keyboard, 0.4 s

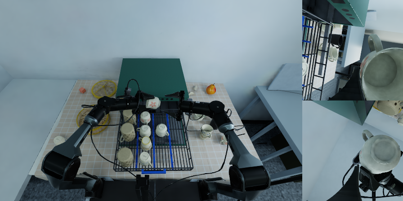R 84 539 407, -91 26 32, -17 48 -86, 75. L 1 550 428, 90 30 32, 26 -95 16, 67. Camera 897, 1 78 62, 100 -2 0

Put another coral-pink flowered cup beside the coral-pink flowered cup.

R> a39 f10 w12 q1 l1 z17 L> x11
